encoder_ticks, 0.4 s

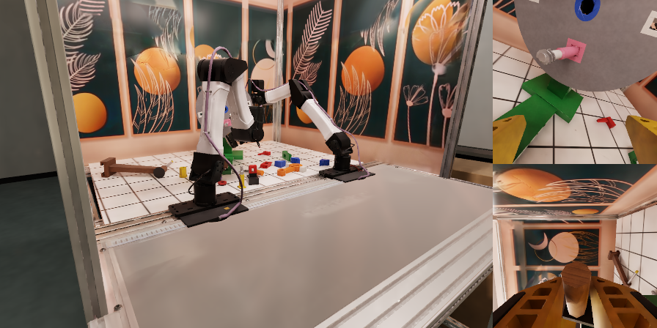R joints 6 139 123 18 -67 91, 597 -102 286, 32 95 0, 0 0 -100, 22. L joints -63 102 37 55 -48 -36, 301 -7 155, 97 -24 -11, -16 -87 47, 93. Camera -667 608 328, 80 -54 -26, -55 -83 0
2118,3629,3444,2252,1285,3088,22,1332,3206,2468,2678,1497,1644,93

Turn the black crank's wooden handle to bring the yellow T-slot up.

2106,3611,3426,2231,1268,3081,18,1332,3206,2468,2678,1497,1644,93
